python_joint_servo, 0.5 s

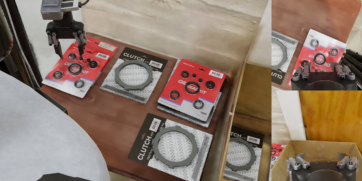R joints -8 -34 -19 110 93 -31 -39, 417 -441 323, 76 32 -57, 39 -92 0, 90. L joints 101 30 -60 -119 -11 -6 65, 359 274 67, 0 0 -100, -63 78 0, 51. Camera -19 -247 731, 48 37 -80, 62 -79 0
right.servo_j([-0.138, -0.593, -0.328, 1.923, 1.617, -0.549, -0.677])
right.gripper.move(0.090)
left.servo_j([1.756, 0.528, -1.043, -2.070, -0.186, -0.108, 1.139])
left.gripper.move(0.051)

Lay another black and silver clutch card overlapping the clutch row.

left.servo_j([1.839, 0.682, -1.138, -2.084, -0.183, -0.190, 1.065])
left.gripper.move(0.041)
